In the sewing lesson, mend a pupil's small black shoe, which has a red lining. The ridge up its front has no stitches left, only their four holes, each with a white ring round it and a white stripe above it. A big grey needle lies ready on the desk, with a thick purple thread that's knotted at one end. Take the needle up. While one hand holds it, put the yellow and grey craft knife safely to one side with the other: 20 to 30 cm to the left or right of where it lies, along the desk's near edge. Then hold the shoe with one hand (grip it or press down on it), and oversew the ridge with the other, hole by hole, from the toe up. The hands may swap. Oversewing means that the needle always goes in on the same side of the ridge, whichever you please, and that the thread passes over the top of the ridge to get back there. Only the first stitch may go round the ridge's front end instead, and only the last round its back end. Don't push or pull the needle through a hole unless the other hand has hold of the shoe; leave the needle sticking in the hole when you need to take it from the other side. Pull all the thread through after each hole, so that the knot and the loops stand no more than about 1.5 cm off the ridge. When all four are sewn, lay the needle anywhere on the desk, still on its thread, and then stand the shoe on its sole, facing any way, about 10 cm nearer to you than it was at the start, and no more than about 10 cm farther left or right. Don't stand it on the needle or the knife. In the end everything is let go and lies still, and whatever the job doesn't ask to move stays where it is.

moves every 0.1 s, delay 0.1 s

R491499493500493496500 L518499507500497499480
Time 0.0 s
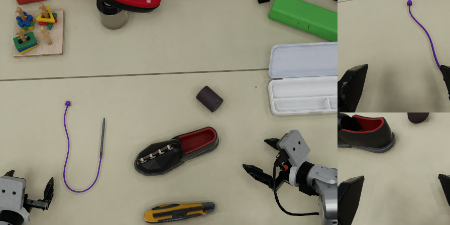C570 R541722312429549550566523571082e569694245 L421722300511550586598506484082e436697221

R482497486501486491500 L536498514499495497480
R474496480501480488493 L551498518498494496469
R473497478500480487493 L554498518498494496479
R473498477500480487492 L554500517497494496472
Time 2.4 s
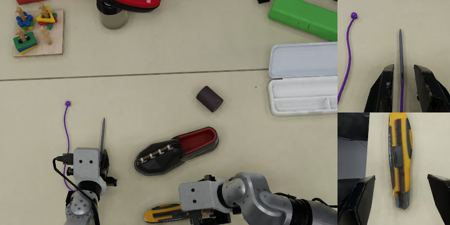C570 R506718282448585493488501599058e564685265 L455724314504552585600499496022e452708234

hold
hold
L500512504500499500493
L500523508500498500493
L500526507
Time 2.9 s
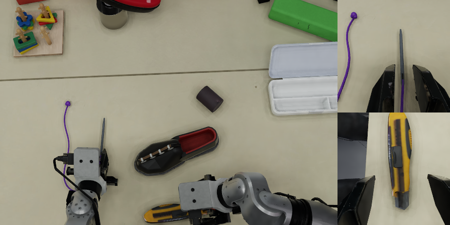C570 R506718282448585493488501599058e564685265 L455728316503552586600499498016e452708234

L500522504
L501512501
L501507499
L501507497
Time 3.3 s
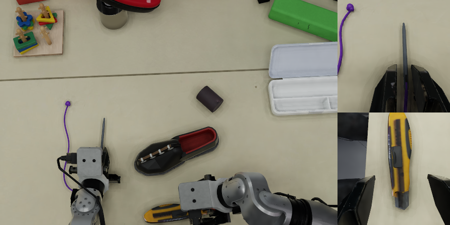C570 R506718282448585493488501599058e564685265 L455731318502549587600499498016e453709234

L500507496
L500507496
L500507496
L500506496
L500506497
L500506497
L500505497
L500504497
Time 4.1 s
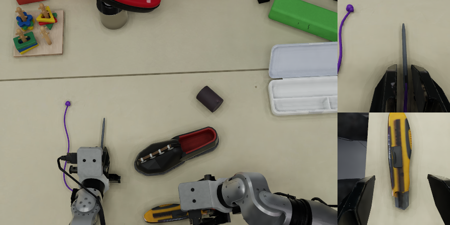C570 R506718282448585493488501599058e564685265 L455731318502549587600499498016e454709234

L500504497
L500504497
L500504497
L500504497
L500504498
L500504498
L500504498
L500504498
L500503498
L500503498
L500503498
L499503498
L499503499
L500503499
L500503498499500500484
L500503498499500500484
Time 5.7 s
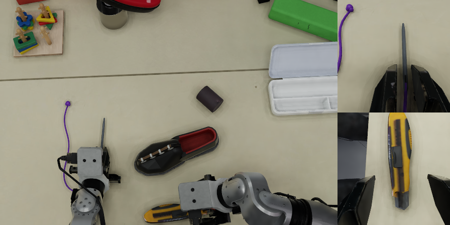C570 R506718282448585493488501599058e564685265 L455731318501549587600500499005e454709234

L501503499499500500495
L501503499
L501503499
L501503499
R488515500 L501490499
R476530500500499500500 L501478498
R480535501 L501467499
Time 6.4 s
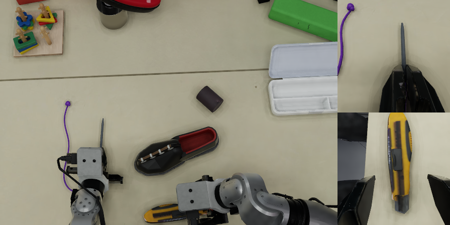C570 R502722281447585493487501599058e562687265 L456731316503553585600499498005e453709235

R493532501 L499457504
R501520500 L498461509506499501496
R500509499 L498471509507500501496
R500503499 L498481508507499501496
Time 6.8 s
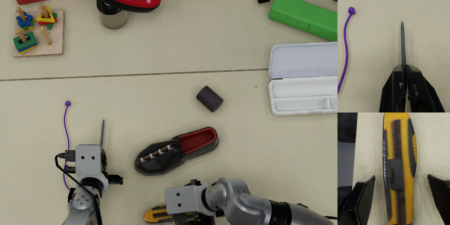C570 R500730282448585493487501599058e559690265 L456725314503558582600498498005e453708237

L498481510508500500496
L499482510508500500496
L499482510508500500496
L499485508507499500496
